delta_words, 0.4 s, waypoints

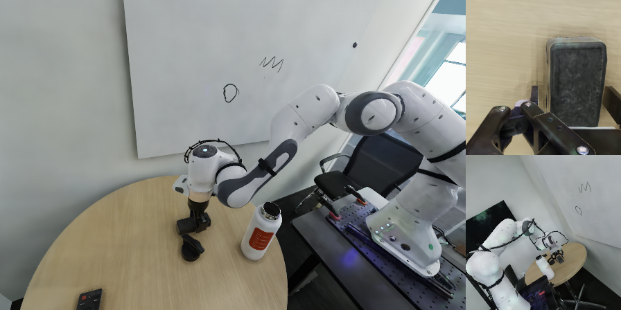R -12 643 454, 1 100 1, 48 0 -88, 70. Camera 655, 12 55 83, 98 -21 0

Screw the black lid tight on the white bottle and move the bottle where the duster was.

R left 1 up 81 near 32 cw 24 tipleft 1 close 1
